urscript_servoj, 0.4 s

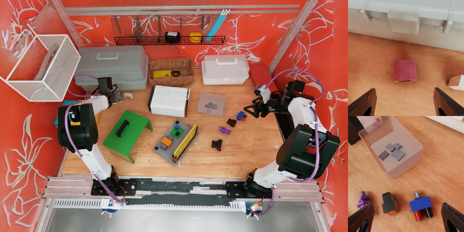R joints -24 92 69 -49 -44 -55, 357 -331 148, 49 55 -68, 67 -74 -12, 69. L joints 6 107 64 -4 -10 -5, 473 387 66, 65 25 -72, 29 -95 -7, 56. Camera -117 12 845, 51 3 -86, 2 -100 -2
servoj([-0.4171, 1.5981, 1.2034, -0.8534, -0.7702, -0.9581]) # right
rq_move(66) # right
servoj([0.1018, 1.8611, 1.1160, -0.0749, -0.1743, -0.0868]) # left
rq_move(103) # left

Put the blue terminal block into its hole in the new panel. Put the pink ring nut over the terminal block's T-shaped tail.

servoj([-0.5184, 1.8892, 1.1603, -0.7617, -1.0177, -1.4619]) # right
rq_move(62) # right
servoj([0.0945, 1.8616, 1.1003, 0.0013, -0.2278, -0.0996]) # left
rq_move(101) # left
